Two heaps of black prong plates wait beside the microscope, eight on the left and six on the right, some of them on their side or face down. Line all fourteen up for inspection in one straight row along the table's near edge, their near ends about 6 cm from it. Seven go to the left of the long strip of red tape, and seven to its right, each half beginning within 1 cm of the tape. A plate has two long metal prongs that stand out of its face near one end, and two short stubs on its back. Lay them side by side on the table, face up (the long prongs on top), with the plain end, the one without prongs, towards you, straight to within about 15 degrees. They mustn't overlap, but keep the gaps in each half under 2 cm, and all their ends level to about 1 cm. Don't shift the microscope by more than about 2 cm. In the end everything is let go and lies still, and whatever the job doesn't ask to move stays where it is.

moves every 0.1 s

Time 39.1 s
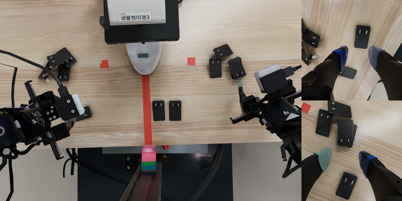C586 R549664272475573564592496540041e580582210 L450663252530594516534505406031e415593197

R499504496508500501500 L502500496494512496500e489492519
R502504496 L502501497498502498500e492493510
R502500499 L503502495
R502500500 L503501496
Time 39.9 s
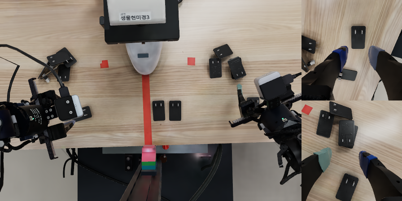C586 R549665271475570567592495540041e579584209 L450664251534594511528501404030e413592202

hold
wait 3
R498510508 L506512500
R495519517 L511525500
R493520522 L512528501
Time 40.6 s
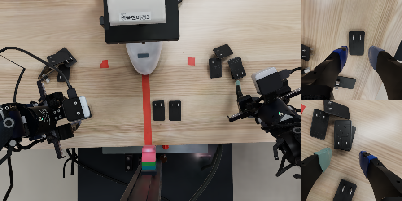C586 R548670275476570567592495539041e576589210 L453669251534593510528500404030e415595203

R491517521 L508525502e506509515
R493513516 L505519503e501503517
R494509513 L503514502
R497505507 L500507502499500501491
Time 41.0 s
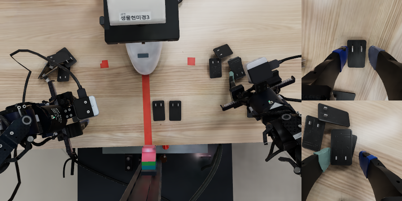C586 R546675280476570567592495539041e572594213 L455676252534594510529500404029e416597207

R498502503 L501502501500499500491
R498500501500500500484 L500500501500500500483e495495508
R498499501500500500484 L500500501500500500487e494494509
R498491501500500500491 L498491502500501501494
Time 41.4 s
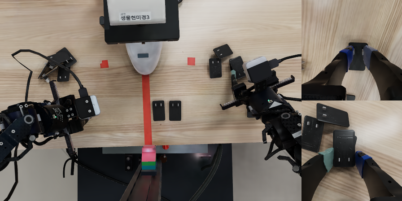C586 R546675280476570567592495539029e572594213 L456676252534594510529500404014e415596209

R498482501 L499483501
R500475500 L501476501
R504475498 L501474500
R503484499500500499506 L501483500501500500505e490487504
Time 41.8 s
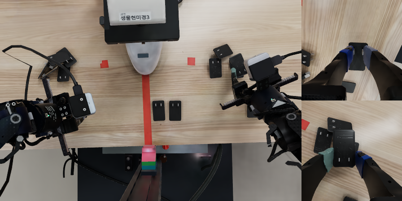C586 R545666280475570567592495539029e576590212 L455668252533594510529500404014e412592208

R502494499 L501494500e494492505
L501499498
hold
R502499500
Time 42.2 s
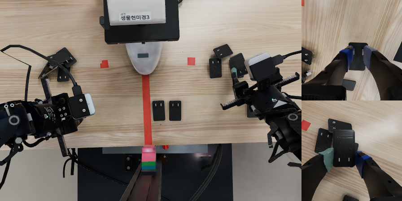C586 R545666280475570567592495539029e576589212 L455667252533594510529500404014e411591209

R502499500
hold
hold
hold
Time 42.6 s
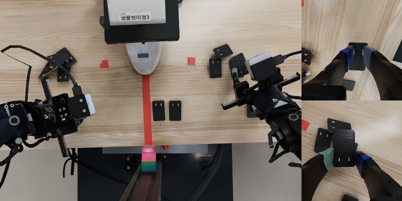C586 R545666280475570567592495539029e577588212 L455667252533594510529500404014e411591209

hold
R495501490493502498500 L507500501498487499500
R489502479486503496500 L514499503496474499500
R479502469484503497500 L528499502494465497500
R476503463483504496500 L537498504494460496500
